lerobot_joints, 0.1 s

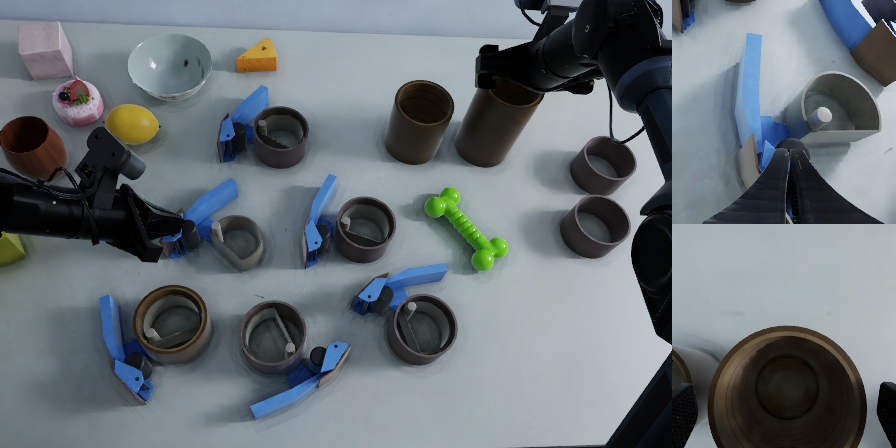R joints -1 119 -104 1 52 0, 524 -303 157, 49 0 -87, -1 -100 -1, 99. L joints 0 105 -48 -71 47 100, 338 158 67, 28 -68 -68, -72 -61 32, 2. Camera 8 5 704, 46 -8 -88, -2 -100 9
{"right_j1.pos": -0.6, "right_j2.pos": 118.9, "right_j3.pos": -104.0, "right_j4.pos": 1.1, "right_j5.pos": 52.0, "right_j6.pos": -0.2, "right_grip.pos": 99, "left_j1.pos": 0.1, "left_j2.pos": 105.4, "left_j3.pos": -47.6, "left_j4.pos": -70.6, "left_j5.pos": 46.8, "left_j6.pos": 100.0, "left_grip.pos": 2}

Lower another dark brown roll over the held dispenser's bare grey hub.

{"right_j1.pos": -0.7, "right_j2.pos": 119.8, "right_j3.pos": -99.9, "right_j4.pos": 1.3, "right_j5.pos": 46.9, "right_j6.pos": -0.5, "right_grip.pos": 100, "left_j1.pos": 0.0, "left_j2.pos": 106.0, "left_j3.pos": -47.4, "left_j4.pos": -69.5, "left_j5.pos": 46.0, "left_j6.pos": 99.2, "left_grip.pos": 2}
